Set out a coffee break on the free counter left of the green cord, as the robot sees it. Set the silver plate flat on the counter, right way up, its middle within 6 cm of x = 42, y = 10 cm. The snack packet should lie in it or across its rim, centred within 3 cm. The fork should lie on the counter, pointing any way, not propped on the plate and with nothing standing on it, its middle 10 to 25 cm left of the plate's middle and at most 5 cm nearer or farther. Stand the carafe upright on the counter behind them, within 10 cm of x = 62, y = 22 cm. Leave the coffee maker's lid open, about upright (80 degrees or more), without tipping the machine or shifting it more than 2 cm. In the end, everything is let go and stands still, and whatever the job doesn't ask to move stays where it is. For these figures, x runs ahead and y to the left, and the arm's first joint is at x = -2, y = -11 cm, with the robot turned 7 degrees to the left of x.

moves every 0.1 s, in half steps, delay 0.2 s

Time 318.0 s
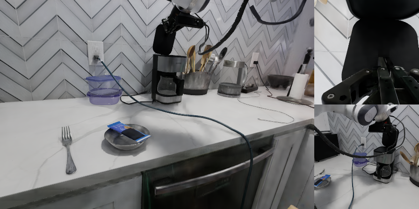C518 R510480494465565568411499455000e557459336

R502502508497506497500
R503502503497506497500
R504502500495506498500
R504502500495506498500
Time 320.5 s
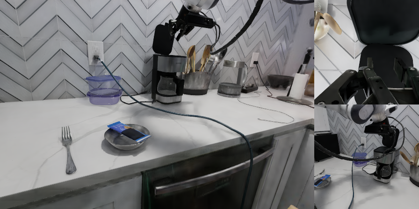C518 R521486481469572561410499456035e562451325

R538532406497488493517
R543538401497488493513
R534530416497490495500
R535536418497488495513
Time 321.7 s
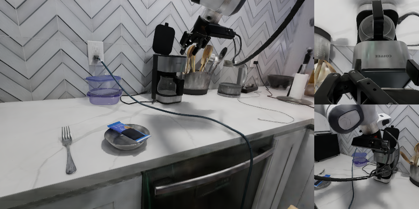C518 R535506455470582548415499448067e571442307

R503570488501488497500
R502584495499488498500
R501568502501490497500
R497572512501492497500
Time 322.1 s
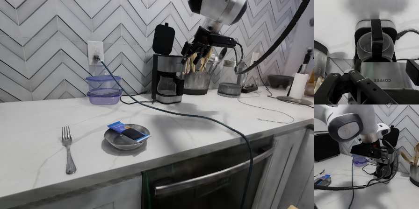C518 R537517452471585543416499445067e570442307

R489574520504492498500
R486568522504492498500
R480564529504494500500
R476552533504494500500
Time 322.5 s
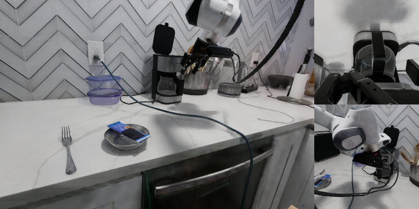C518 R537528452471587540418499443067e568444312

R473540537507494501500
R476526533507494501500
R477518531507496501500
R479512527507496501500
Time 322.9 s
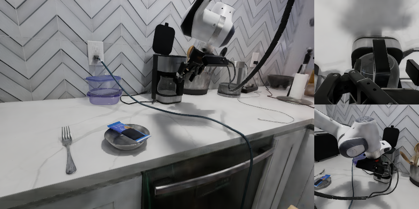C518 R535537455472588538418499443067e565446318

R481510526508496503500
R482510524508496503500
R482508524508496503500
R483510521508496503500
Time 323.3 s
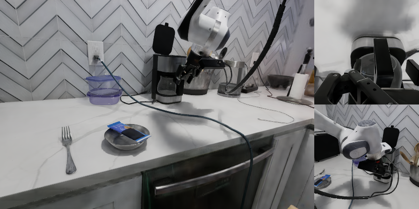C518 R533540458472588538418499442067e564448321

R483508521508496503500
R486506517507496501500
R489502514507496501500
R491498513507496501500
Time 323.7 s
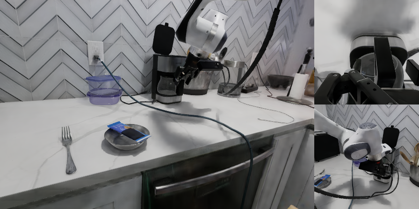C518 R532542460472588538418499442067e563449323

R492496510508496503500
R491496509506496504500
R493498508506496504500
R494498507505498502500
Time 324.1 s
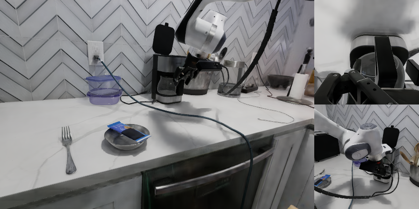C518 R531542461472588538418499442067e562450324

R498500505
hold
hold
hold
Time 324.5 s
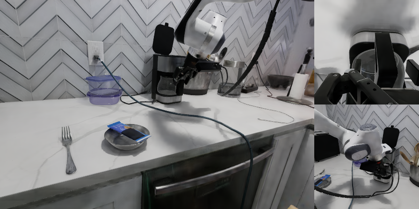C518 R531542462471587540419500441067e562450324

hold
hold
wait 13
R501498497500500500460
R501498497500500500460
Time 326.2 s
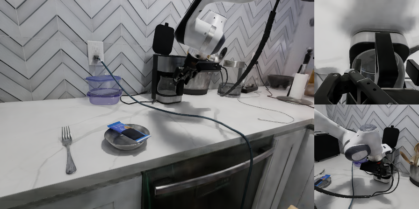C518 R531542462470587540419500441067e562450324

R501498497500500500460
R501498497500500500460
R501498497500500500460
R501498497500500500465
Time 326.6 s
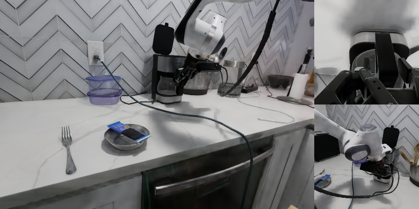C518 R531542462470587540419500441040e562450324

R501498497500500500473
R501498497500500500473
R501498497500500500473
hold
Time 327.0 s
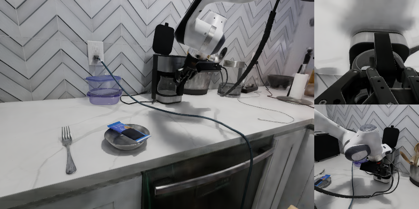C518 R531542462470587540419500441028e563450324

hold
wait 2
R509490485
R518484472
R534484449
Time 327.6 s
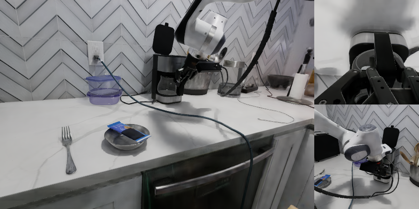C518 R531542461470587540419500441028e563449323

R548484432
R552484430
R555484424
R556484421
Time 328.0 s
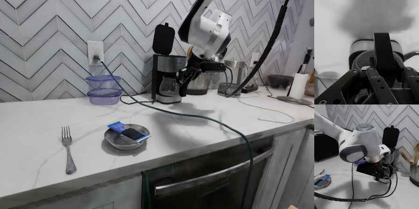C518 R535542455470587539419499442028e565447319

R550486426
R549484425
R548484423
R546482428
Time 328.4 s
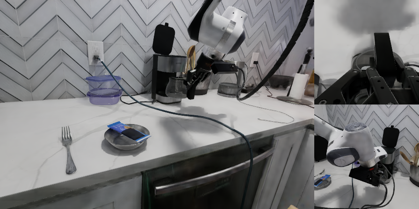C518 R542542443471587539419499442028e570443309

R526474422
R506466418504496500490
R495462421504496498490
R466456432504496498490
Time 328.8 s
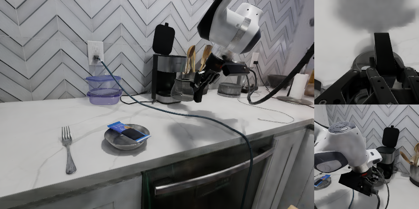C518 R548541431470587539419498441028e574440299

R446452444
R429450451504498500490
R446460470
R444460475
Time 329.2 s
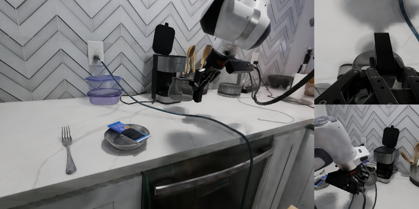C518 R542537420469587538421499438028e578439288

R441460477502502499490
R429456475
R441462481
R438462480501500502490
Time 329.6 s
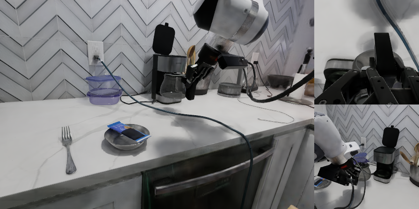C518 R533534414469587538422500437028e578439282

R435462477
R426460472500500500490
R437464478
R434466475498500501490
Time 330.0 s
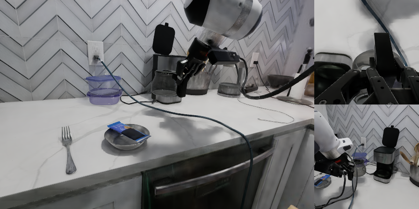C518 R523530410468586539423500436028e578439278

R429468475
R421466472498500501490
R436470481
R430470482498500501490
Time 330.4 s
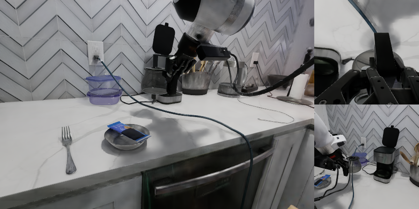C518 R513528405467586538424500434028e577439276

R426470483498500501490
R414468480
R426470488
R422472488498500501490
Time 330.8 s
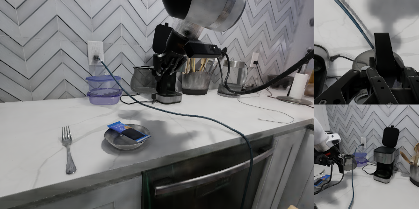C518 R503526400466586538426501433028e576439275

R418476489
R406478488497498499490
R421480495
R415484497
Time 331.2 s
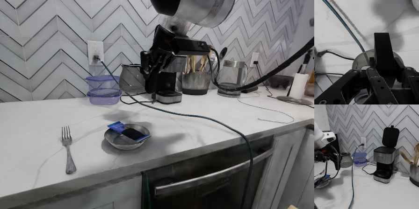C518 R493524394466586538427501432027e575439274

R411488497496500502490
R398490494
R414490500
R410490500496500502490
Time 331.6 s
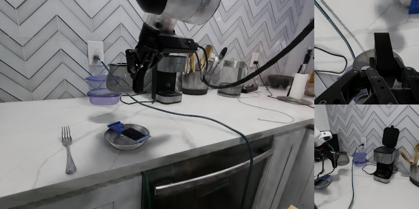C518 R482524390466586537428501430027e573439275

R405492500
R395494497499500503490
R409494502
R407502503
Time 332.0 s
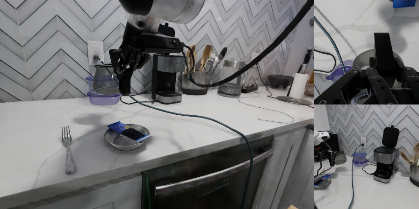C518 R472525386466587536429501429027e570439278

R406512506498500505490
R398520503
R414514509
R420530513
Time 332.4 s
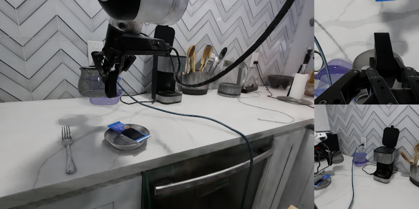C518 R461528382466587535431502428027e566439283

R427542518
R431552518
R437562520
R445562523498502505490
